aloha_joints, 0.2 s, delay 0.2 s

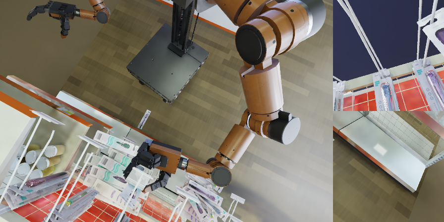R joints 93 -100 53 32 -82 -117 -9, 482 -552 721, 70 13 -71, -14 99 5, 150, tips -94 -46 167, -185 -207 114, -161 -231 111, -37 -90 44, -19 -109 35. L joints -89 -42 -102 65 -143 -72 50, 785 459 1010, 87 16 46, -3 -92 38, 33, tips -93 75 148, -108 127 141, -66 124 146, -37 91 42, -18 109 35. Torso joints 611. Base. Head 24 29. Camera 591 439 1605, -14 -11 -98, -61 79 0
[-1.547, -0.735, -1.789, 1.131, -2.494, -1.263, 0.877, 0.22, -0.093, 0.075, 0.148, -0.108, 0.127, 0.141, -0.066, 0.124, 0.146, -0.037, 0.091, 0.042, -0.018, 0.109, 0.035, 1.617, -1.742, 0.928, 0.555, -1.426, -2.045, -0.159, 1.00, -0.094, -0.046, 0.167, -0.185, -0.207, 0.114, -0.161, -0.231, 0.111, -0.037, -0.090, 0.044, -0.019, -0.109, 0.035, 0.611, 0.000, 0.000, 0.000, 0.421, 0.498]

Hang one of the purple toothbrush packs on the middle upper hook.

[-1.582, -0.737, -1.769, 1.086, -2.488, -1.281, 0.898, 0.21, -0.093, 0.075, 0.148, -0.108, 0.127, 0.141, -0.066, 0.124, 0.145, -0.037, 0.091, 0.043, -0.018, 0.109, 0.035, 1.617, -1.742, 0.928, 0.555, -1.426, -2.045, -0.159, 1.00, -0.094, -0.046, 0.167, -0.184, -0.207, 0.115, -0.161, -0.231, 0.111, -0.037, -0.091, 0.043, -0.019, -0.109, 0.034, 0.611, 0.000, 0.000, 0.000, 0.418, 0.497]
